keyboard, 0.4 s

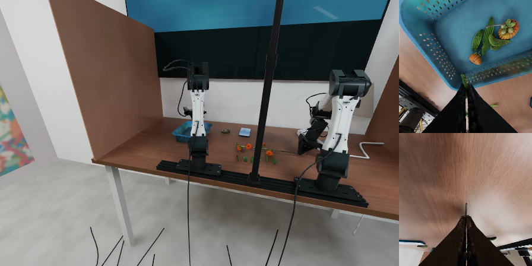R 553 438 778, -31 95 5, -16 0 -99, 1. L -16 346 959, -2 100 -6, 70 5 71, 7. Camera 459, 0 38 92, 100 0 0

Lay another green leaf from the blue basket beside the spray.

R> x1 L> a1 x4
